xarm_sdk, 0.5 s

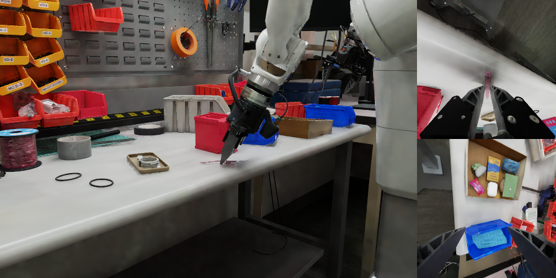R 336 -499 161, 34 0 -94, 94 -2 34, 82. L 370 165 17, 37 25 -90, -41 91 8, 8. Camera -127 840 239, 61 -76 -20, -78 -63 0
right.set_servo_cartesian([336.4, -498.8, 161.2, 159.9, -0.6, 88.7])
right.set_gripper_position(837)
left.set_servo_cartesian([370.4, 164.5, 16.8, 174.6, 25.8, -158.3])
left.set_gripper_position(82)

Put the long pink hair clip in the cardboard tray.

right.set_servo_cartesian([336.4, -498.6, 161.2, 159.8, -0.6, 88.7])
right.set_gripper_position(845)
left.set_servo_cartesian([368.5, 164.5, 59.1, 174.5, 25.7, -158.6])
left.set_gripper_position(0)
